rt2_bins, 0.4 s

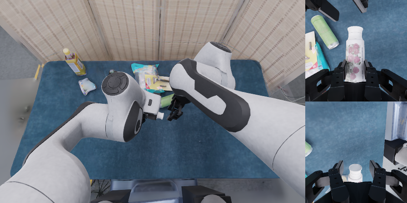R 414 -67 232, -29 38 -88, -91 18 38, 50. L 426 36 223, 10 -20 -98, -95 27 -15, 30. Camera 195 17 894, 38 -1 -92, -5 -100 0

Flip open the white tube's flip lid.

0 128 137 121 128 128 128 105 128 128 128 128 128 128 255
